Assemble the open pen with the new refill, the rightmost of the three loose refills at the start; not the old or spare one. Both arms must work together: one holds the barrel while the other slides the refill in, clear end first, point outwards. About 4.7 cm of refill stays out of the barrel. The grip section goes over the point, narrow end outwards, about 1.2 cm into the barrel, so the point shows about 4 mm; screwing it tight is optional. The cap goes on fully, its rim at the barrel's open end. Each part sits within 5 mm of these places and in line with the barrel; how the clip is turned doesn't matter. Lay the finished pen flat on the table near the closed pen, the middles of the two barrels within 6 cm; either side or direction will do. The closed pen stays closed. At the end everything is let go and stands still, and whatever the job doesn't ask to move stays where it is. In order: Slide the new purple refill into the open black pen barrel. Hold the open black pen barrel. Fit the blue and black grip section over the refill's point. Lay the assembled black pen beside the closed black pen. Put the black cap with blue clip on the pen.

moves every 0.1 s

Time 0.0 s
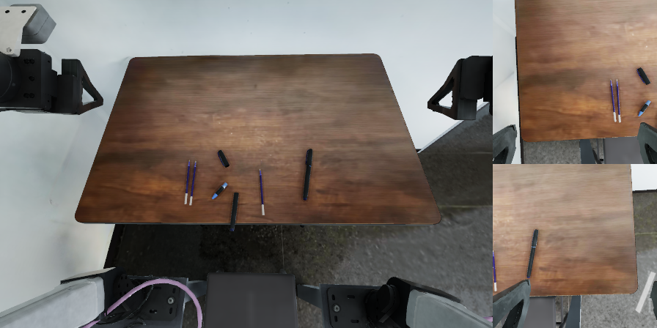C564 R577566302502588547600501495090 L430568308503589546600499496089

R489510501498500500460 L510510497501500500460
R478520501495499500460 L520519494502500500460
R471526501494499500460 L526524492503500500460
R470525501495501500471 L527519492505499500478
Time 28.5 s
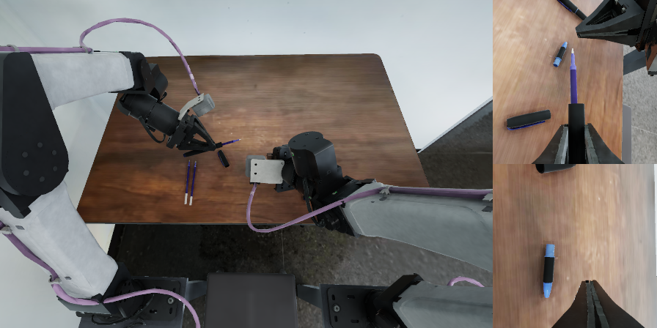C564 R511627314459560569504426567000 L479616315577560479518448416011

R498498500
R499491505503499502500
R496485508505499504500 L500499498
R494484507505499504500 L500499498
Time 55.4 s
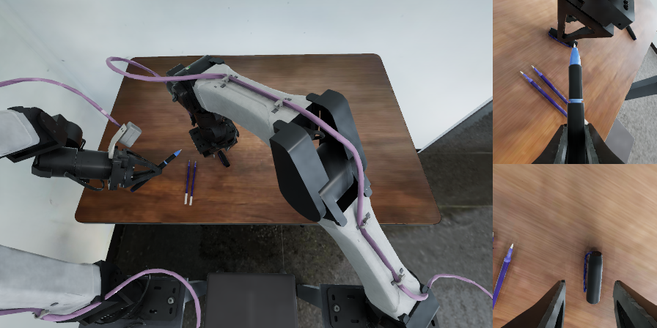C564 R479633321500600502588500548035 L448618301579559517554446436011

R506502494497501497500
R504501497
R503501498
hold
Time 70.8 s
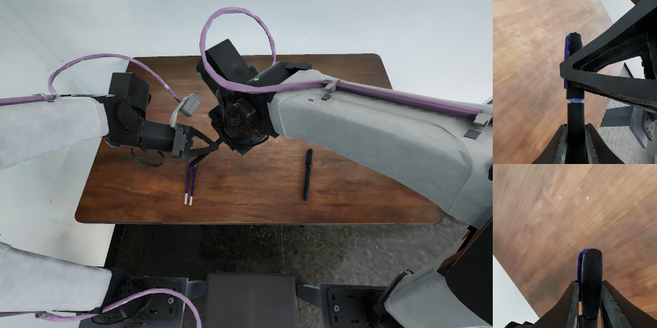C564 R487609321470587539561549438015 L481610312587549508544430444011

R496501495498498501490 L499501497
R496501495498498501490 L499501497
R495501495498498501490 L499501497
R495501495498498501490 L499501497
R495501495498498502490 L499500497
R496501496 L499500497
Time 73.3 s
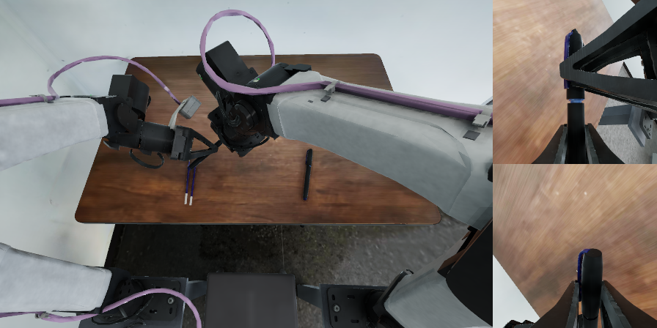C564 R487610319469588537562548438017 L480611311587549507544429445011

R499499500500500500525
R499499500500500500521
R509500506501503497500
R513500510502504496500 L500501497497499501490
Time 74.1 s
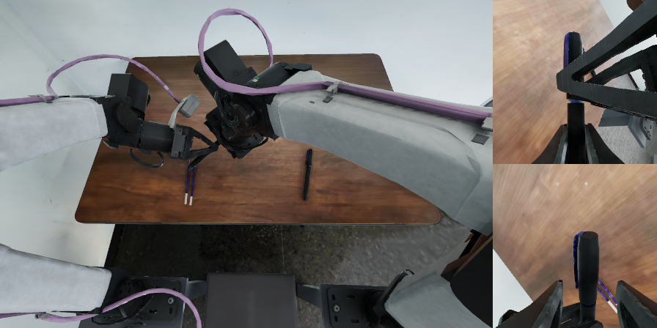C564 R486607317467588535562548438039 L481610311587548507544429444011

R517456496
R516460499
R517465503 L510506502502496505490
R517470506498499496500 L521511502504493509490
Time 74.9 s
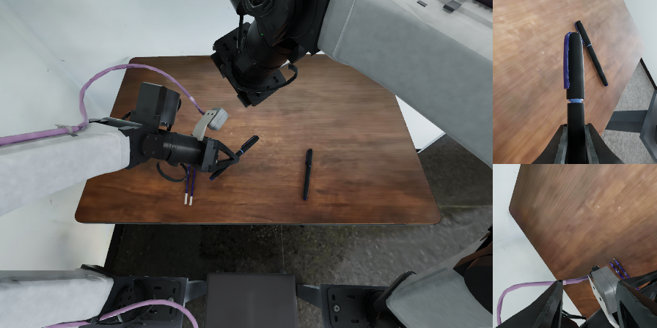C564 R493577327465583543557555439039 L493615306579560513556438445011

R511489511492496494500 L526510519511481514490
R512486510492496495500 L526510520511480515490
R511486510493496496500 L524508519511480514490
R509500502492496495500 L527508520512479515490
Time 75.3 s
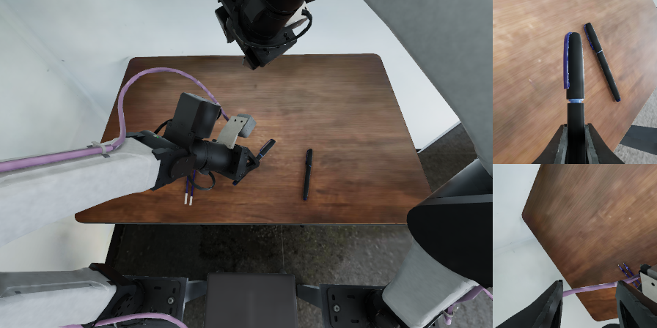C564 R497565334465583544557556440039 L504619306567570524570451448011

R505514494491496495500 L529510522513478516490
R501522491491496495500 L524508523512480513490
R498521494492496496500 L525508524513479514490
R497519497494496497500 L526509523513478515490
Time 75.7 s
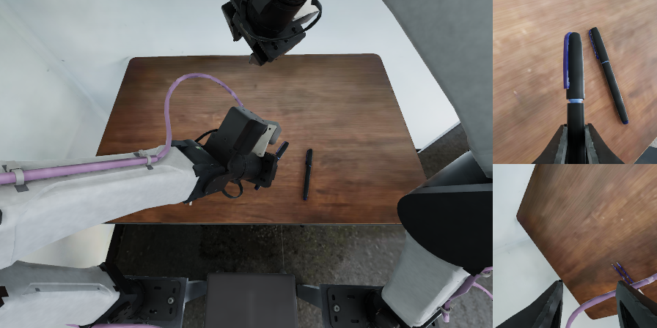C564 R499566333467585541559552438039 L515623306553577537582466453011

R496518498495497497500 L522508523512480513490
R496514500496497498500 L523513517511481514490
R498509499497498499500 L518518517511479515490
R498506499 L515517517511480514490
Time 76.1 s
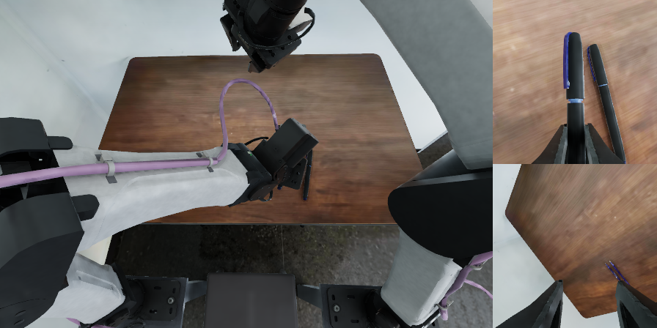C564 R498570333468588536561548438039 L526626308538579548590481461011

L510520513510482514490
L501520513510484513490
L498520514509485512490
L497519512509487510490
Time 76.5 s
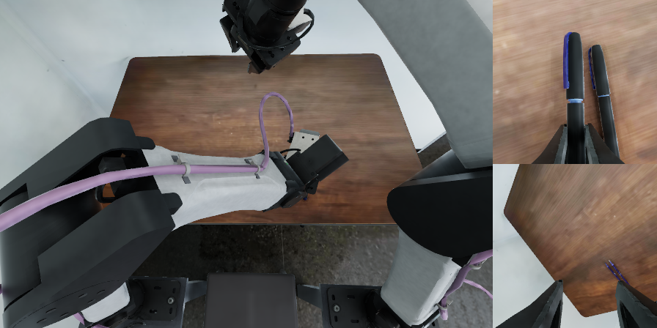C564 R498570332468588536562548438039 L530632309524580555595493470011

L497516510508488509490
L496510510507491506490
L496508510506493504490
L494509509506494503490
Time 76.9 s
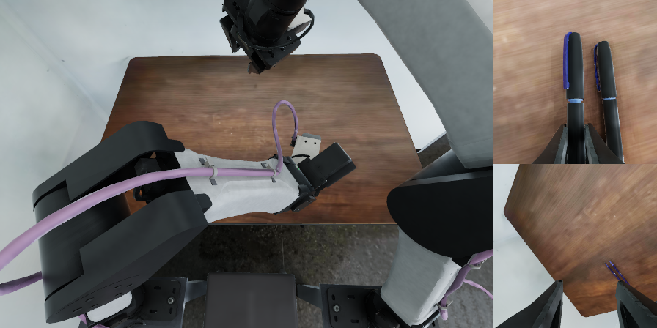C564 R498570332468588536562548438039 L530635309518580558597497474011

L495511509505495503490
L495514508505495503490
L496514508505496503490
L497511508505496502490
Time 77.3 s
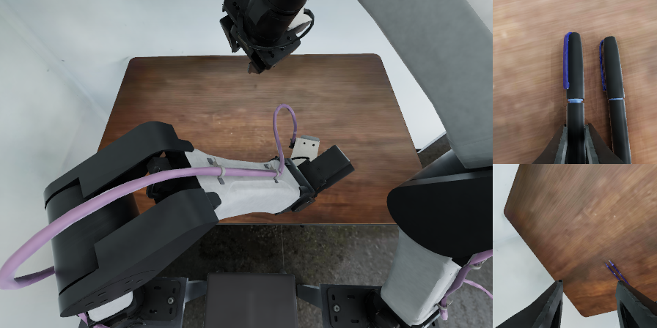C564 R498570332468588536562548438039 L530637310516580558597498475011

L497508507505496502490
L497506507505496502490
L496505507505496502490
L496505507505497502490
L496505507505497502490
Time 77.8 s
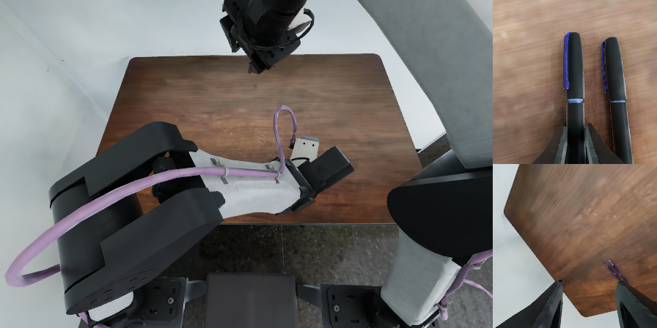C564 R498570332468588536562548438039 L530638310515579559597499476011

L497505506504497502490
L497504504503498502490
L498501502
hold
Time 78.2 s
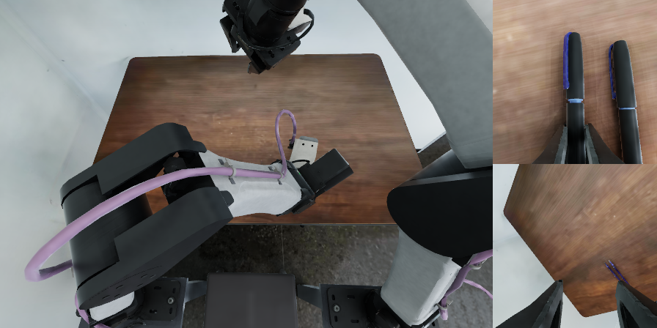C564 R498570332468588536562548438039 L529639311513577562598501478011

hold
hold
hold
L500501499500500500514
L500500499500500500514
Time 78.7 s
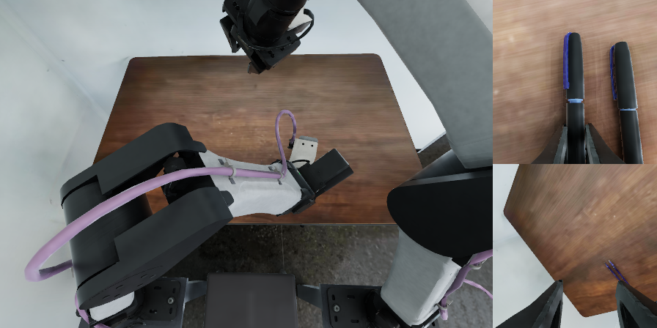C564 R498570332468588536562548438039 L529639312513577562598502478018

L500500499500500500512
hold
hold
hold
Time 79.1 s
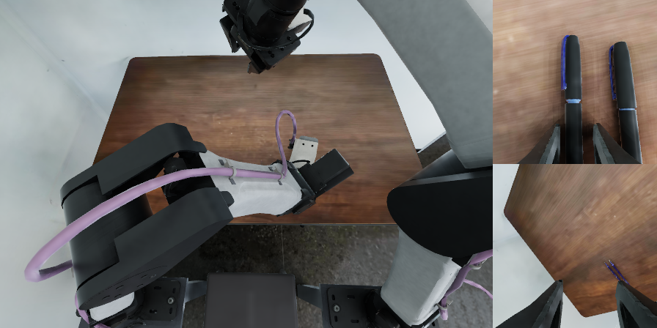C564 R498570333468588536562548438039 L529639312513577563598501478024

L500494500
L500489500
L500475500
L500460500
L496442497
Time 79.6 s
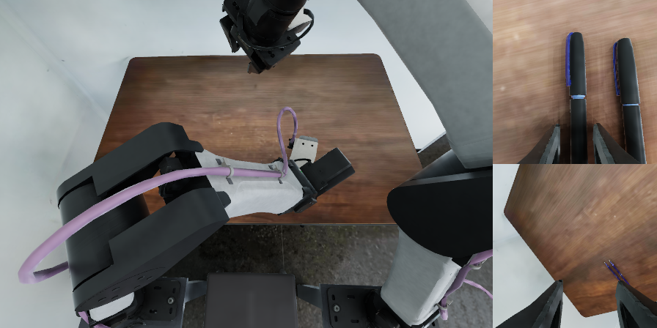C564 R498570333468588536562548438039 L528637311510578561598504478024

L494427494501500497500
L484426487501500497500
L475434480
L477458483
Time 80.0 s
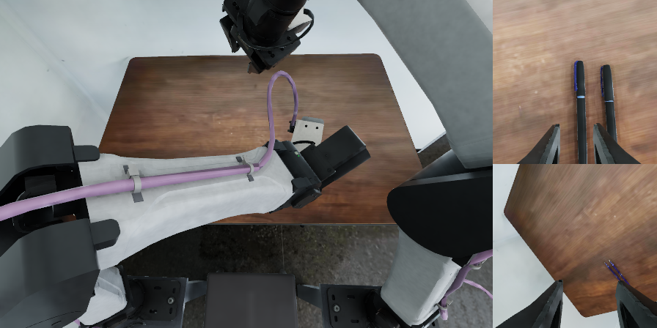C564 R498570333468588536562548438039 L526616308515576563598499478024

L482481488
L488497494498500503500
L491502495498500503500
L493499497
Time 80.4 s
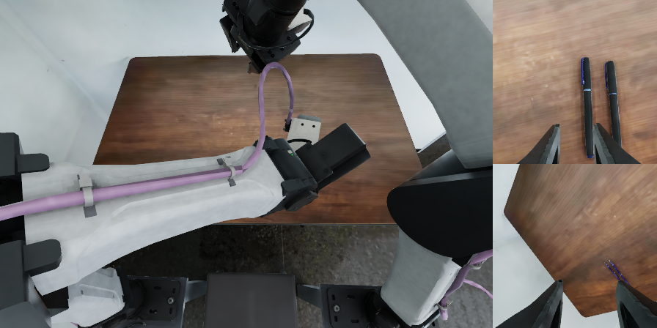C564 R498570333468588536562548438039 L523613306513577563598501478024

L495498498
L496497498
L498496499
L499495500
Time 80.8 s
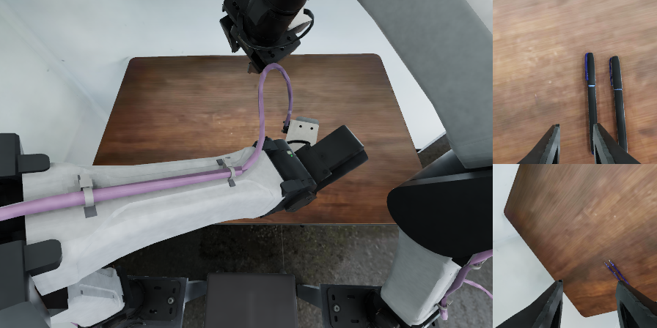C564 R498570333468588536562548438039 L522614305512578562598502478024

L500494500
L501496500
hold
hold
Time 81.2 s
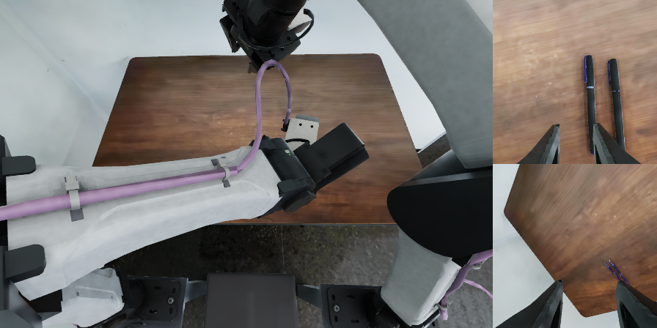C564 R498570333468588536562548438039 L522613305513577562598501478024

hold
hold
hold
hold
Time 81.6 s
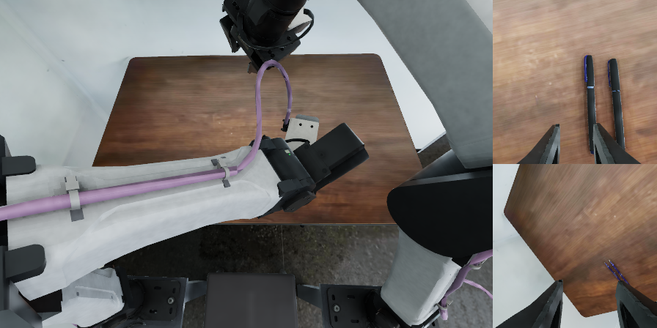C564 R498570333468588536562548438039 L522613305513577562598501478024

hold
hold
hold
hold
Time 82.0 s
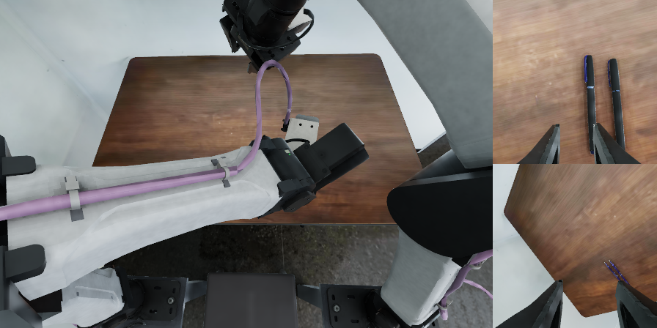C564 R498570333468588536562548438039 L522613305513577562598501478024

hold
hold
hold
hold
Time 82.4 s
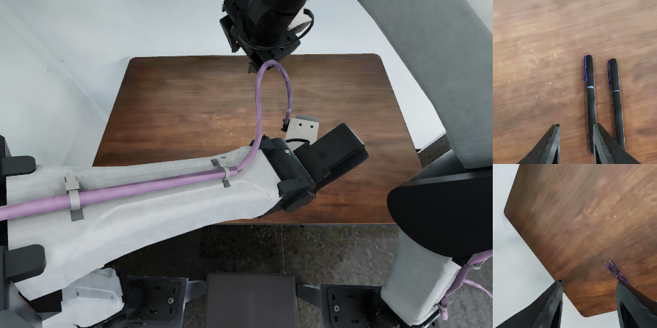C564 R498570333468588536562548438039 L522613305513577562598501478024

done
